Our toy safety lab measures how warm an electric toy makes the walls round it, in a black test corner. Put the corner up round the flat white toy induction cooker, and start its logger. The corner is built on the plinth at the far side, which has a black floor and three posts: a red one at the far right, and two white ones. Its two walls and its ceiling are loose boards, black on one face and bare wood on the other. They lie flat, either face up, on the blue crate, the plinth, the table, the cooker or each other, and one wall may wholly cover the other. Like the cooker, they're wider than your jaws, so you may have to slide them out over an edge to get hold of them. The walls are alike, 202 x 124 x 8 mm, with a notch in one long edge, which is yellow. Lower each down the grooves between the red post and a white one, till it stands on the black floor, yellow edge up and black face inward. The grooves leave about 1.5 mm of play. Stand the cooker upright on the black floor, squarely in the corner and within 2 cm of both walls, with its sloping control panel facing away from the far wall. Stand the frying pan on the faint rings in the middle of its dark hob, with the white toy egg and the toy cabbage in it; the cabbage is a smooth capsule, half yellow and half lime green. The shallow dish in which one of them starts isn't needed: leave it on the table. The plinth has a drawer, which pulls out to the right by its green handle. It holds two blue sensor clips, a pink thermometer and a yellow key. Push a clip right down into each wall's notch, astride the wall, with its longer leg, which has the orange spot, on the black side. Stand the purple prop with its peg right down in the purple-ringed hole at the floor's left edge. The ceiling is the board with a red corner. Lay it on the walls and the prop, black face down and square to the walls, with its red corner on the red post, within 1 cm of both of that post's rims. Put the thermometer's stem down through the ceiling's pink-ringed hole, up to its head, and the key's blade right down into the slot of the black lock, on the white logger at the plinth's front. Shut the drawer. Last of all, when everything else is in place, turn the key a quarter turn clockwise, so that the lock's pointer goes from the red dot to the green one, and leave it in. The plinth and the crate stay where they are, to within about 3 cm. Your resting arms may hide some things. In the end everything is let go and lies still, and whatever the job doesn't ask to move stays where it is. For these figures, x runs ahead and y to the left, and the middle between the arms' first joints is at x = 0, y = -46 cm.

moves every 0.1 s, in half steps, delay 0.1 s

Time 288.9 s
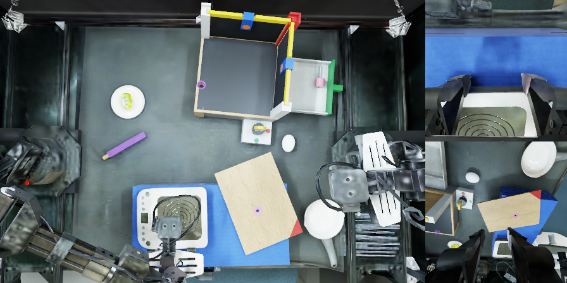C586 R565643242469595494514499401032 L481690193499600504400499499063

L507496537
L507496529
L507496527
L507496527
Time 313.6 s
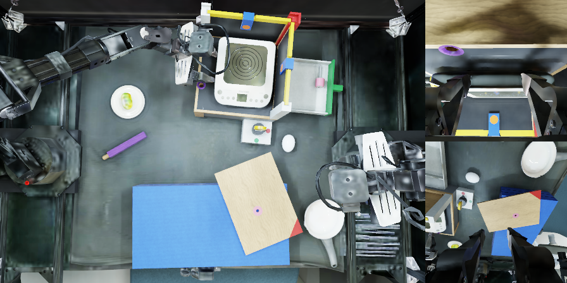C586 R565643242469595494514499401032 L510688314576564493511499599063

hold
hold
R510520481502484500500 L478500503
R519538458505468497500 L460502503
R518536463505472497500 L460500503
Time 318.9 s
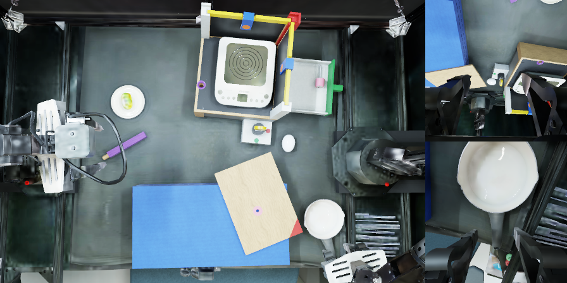C586 R591702188500600499597500523053 L452643258549587506489499599063

R503502505
R503500505
R503498503
R503500505
R503498503
hold
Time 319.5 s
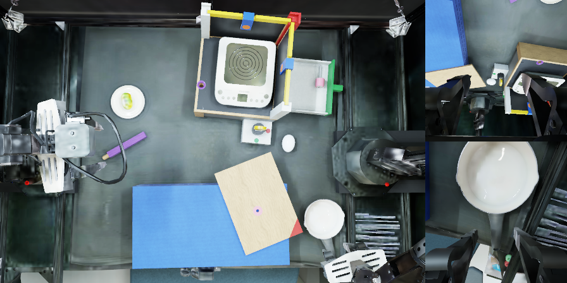C586 R591702189501600500597499523053 L452643258549587506489499599063

hold
hold
hold
hold
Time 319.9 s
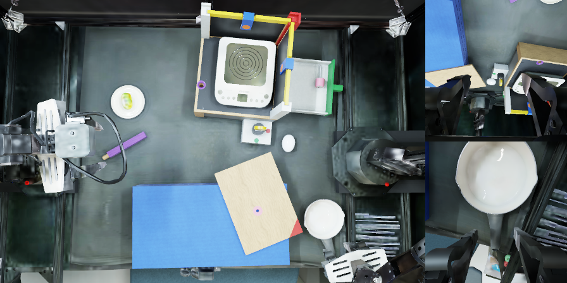C586 R591702189501600500597500524053 L452643258549587506489499599063

hold
R500518498
R500538498
R500552500
R500558502
R500546500
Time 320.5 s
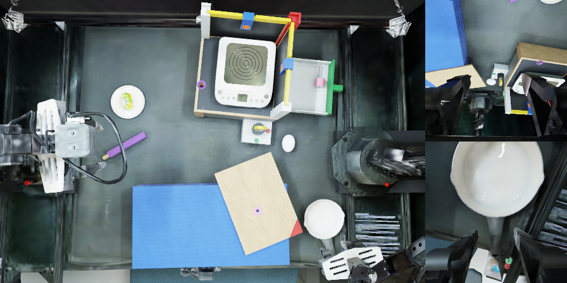C586 R591706189500600499597500524053 L452643258549587506489499599063

R500534502
R500520502
R500514502
R500510502
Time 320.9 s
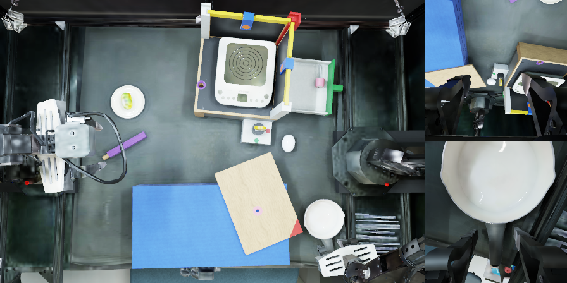C586 R591712189500600499597500524053 L452643258549587506489499599063

R500508502
R500506502
R500506502
R500506502500502498460
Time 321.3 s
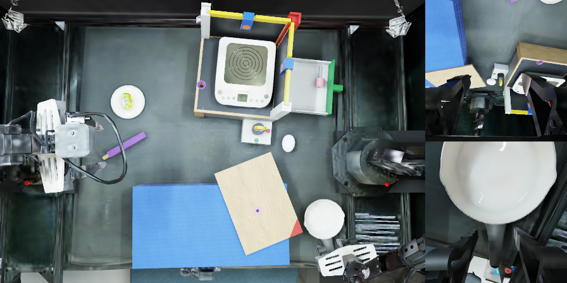C586 R591713189500600499597500524053 L452643258549587506489499599063

R500504502500500498460
R500502502500500500460
R499500502500502500472
R499500502500502500472
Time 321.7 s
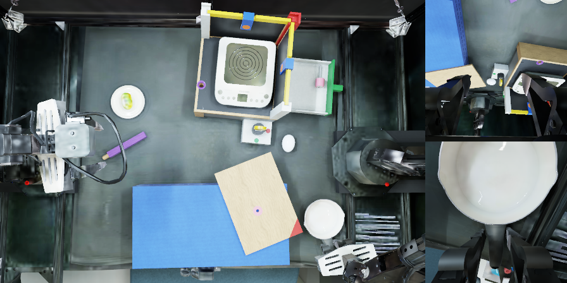C586 R592713189500600499597500525029 L452643258549587506489499599063

R499500502500502500472
R500478502
R500456502
R500436498
R496426491
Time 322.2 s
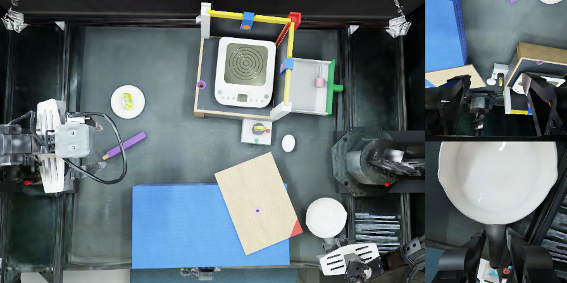C586 R592710190501600501597499525029 L452643258549587506489499599063

R493448489
R495470489
R495484489
R495486487
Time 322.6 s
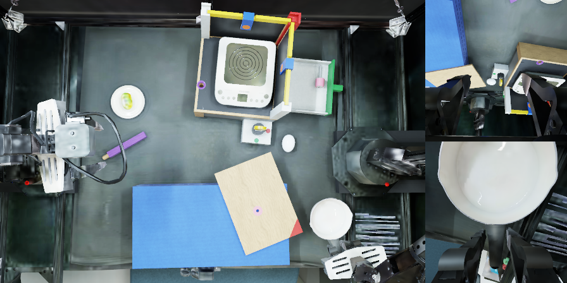C586 R592704191501600501597499524029 L452643258549587506489499599063

R495488487
R495488487
R496490491
R497494495
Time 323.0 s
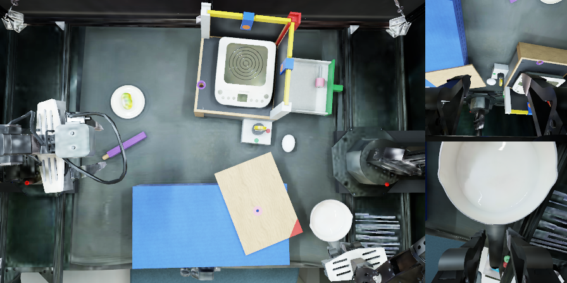C586 R592703190501600500597499524029 L452643258549587506489499599063

R497496497
hold
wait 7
R491454506504498501490
R482408512506498501490
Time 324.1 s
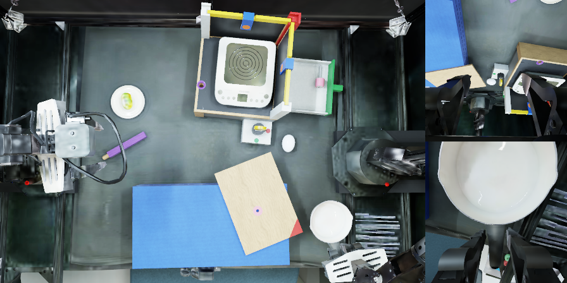C586 R592701189501600499597500524029 L452643258549587506489499599063

R454392530511500504490
R429402546517500504490
R419432550519502504490
R421456548517504502490
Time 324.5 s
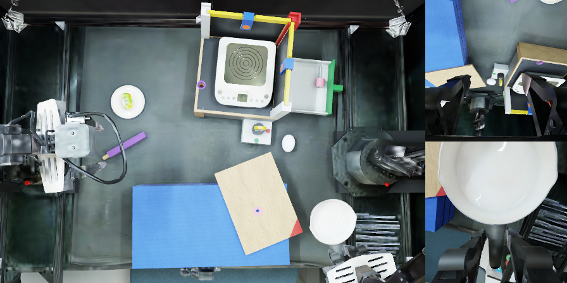C586 R584685194499600507597499525029 L452643258549587506489499599063

R426472544516504500490
R446486531512504499490
R448490533512504497490
R441492537512504497490
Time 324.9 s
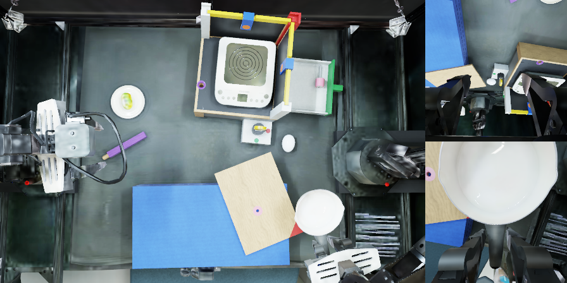C586 R573680201499599514597498522029 L452643258549587506489499599063

R431492545514506497490
R447496537510506498490
R448496539507508496490
R444496542507508494490
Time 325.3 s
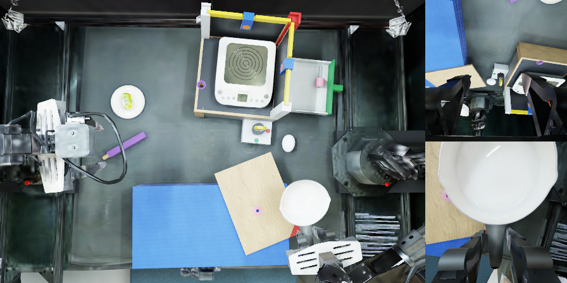C586 R563678207500598520598496519029 L452643258549587506489499599063

R434496553509510494490
R451500543507508496490
R453500544505508495490
R450498547503508495490
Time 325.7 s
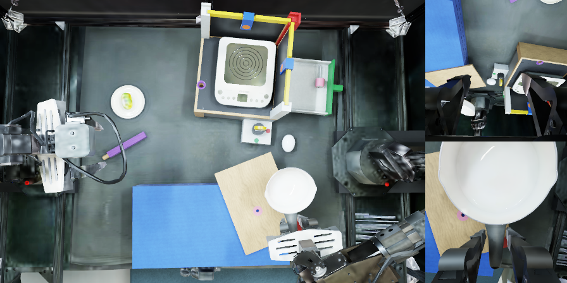C586 R553677215504597523599492514029 L452643258549587506489499599063

R441498561503512495490
R456500548503510495490
R458500549501510496490
R455498554501510496490
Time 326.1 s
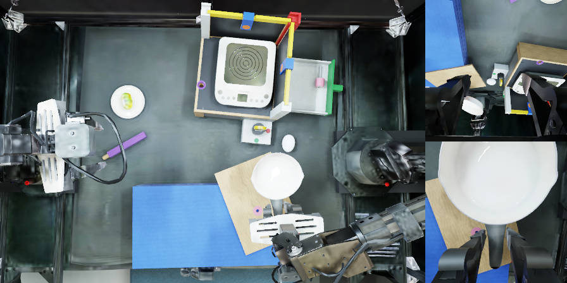C586 R544676224508597524599490508029 L452643258549587506489499599063

R450498567499514496490
R462498554499512496490
R466498555499512496490
R464498558497512497490
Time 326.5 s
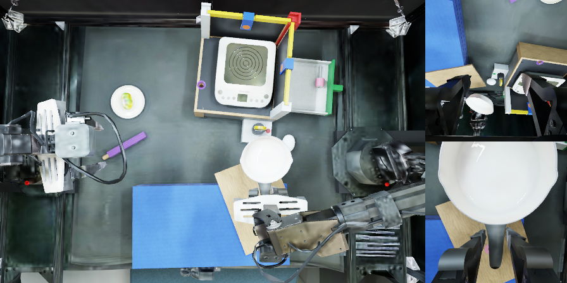C586 R538676233511597523599488501029 L452643258549587506489499599063

R459498569497514497490
R468498557498512499490
R473496558496512499490
R472494562494512499490
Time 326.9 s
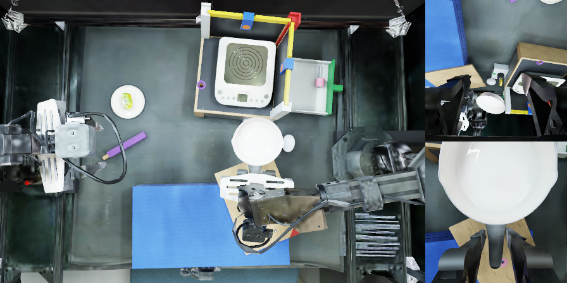C586 R531675244514597520599487494029 L452643258549587506489499599063

R469494575494516501490
R478496561496514501490
R481496560496512501490
R480494562494512501490
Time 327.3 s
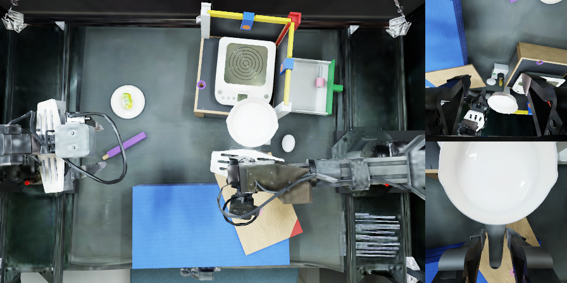C586 R526674255514598516598488486029 L452643258549587506489499599063

R477492577493516504490
R484494563495514503490
R486492563495514505490
R487492565493512506490
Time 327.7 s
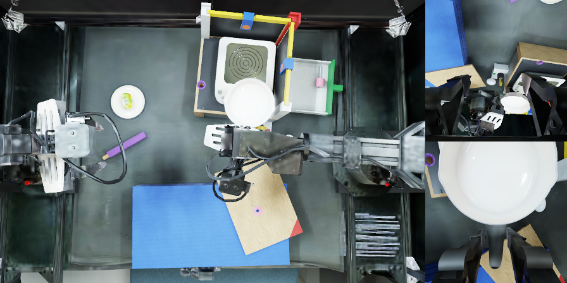C586 R523673266513598512597490478029 L452643258549587506489499599063

R486490579491516506490
R491492566495514505490
R494494563495514505490
R495494565494512508490
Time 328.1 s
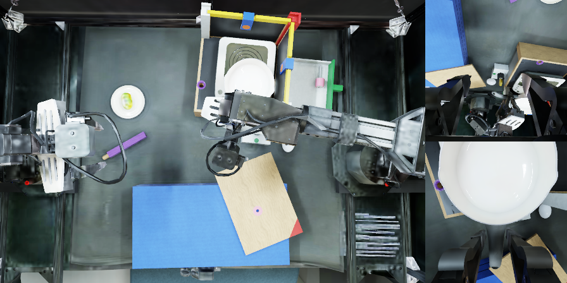C586 R521671278510599507595492471029 L452643258549587506489499599063

R494492579492516510490
R498494568494514510490
R498512562496512509490
R498526552496510511490
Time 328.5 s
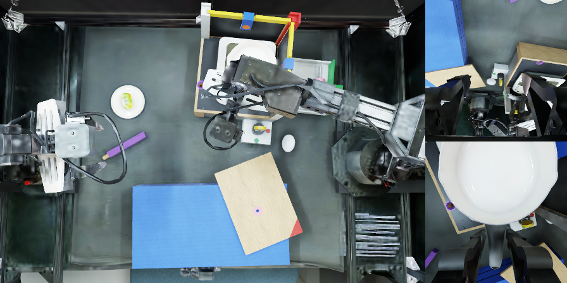C586 R521670289507600503593495463029 L452643258549587506489499599063

R499532549494510510490
R505532546496510507490
R507534527497504503490
R504536509
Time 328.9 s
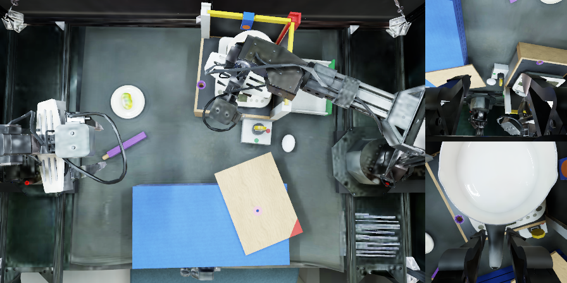C586 R520674297500600501591500458029 L452643258549587506489499599063

R504528499
R503526497
R503524497
R505524497
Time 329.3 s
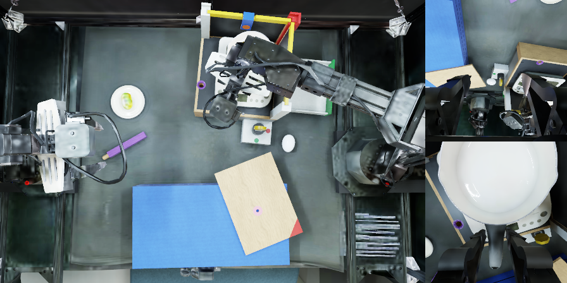C586 R520678299499600501591501458029 L452643258549587506489499599063

R505522497
R505522497
R505526497
R503520497
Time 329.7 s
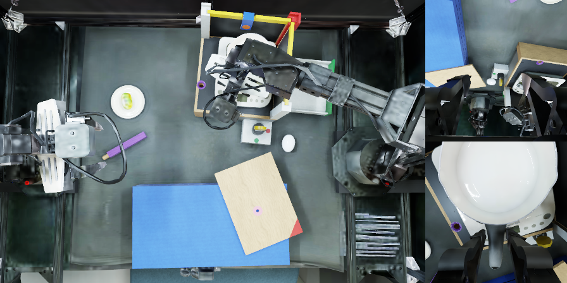C586 R520681299499600501591501458029 L452643258549587506489499599063

R505514497
R505508497
R505506497
R505506497
R505506497
R503504497
